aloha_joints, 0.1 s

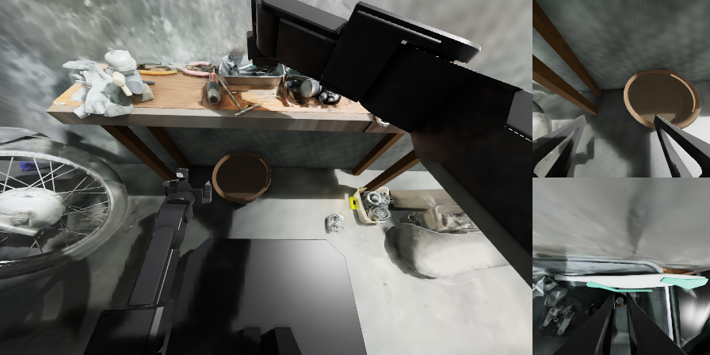R joints -81 2 78 -62 -68 -53 66, 758 21 30, 56 5 -83, 8 -100 0, 16. L joints -16 -10 3 106 0 1 -32, 477 280 -233, 86 11 -51, 2 -98 -17, 99. Torso joints 260. Base. Camera 218 21 267, 50 -2 -87, 0 -100 3
[-0.279, -0.172, 0.050, 1.856, 0.003, 0.017, -0.555, 0.99, -1.408, 0.029, 1.354, -1.074, -1.186, -0.927, 1.153, 0.16, 0.260, 0.000, 0.000, 0.000]

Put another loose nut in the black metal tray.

[-0.279, -0.172, 0.050, 1.856, 0.003, 0.017, -0.555, 0.99, -1.407, 0.029, 1.354, -1.072, -1.186, -0.925, 1.147, 0.29, 0.260, 0.000, 0.000, 0.000]
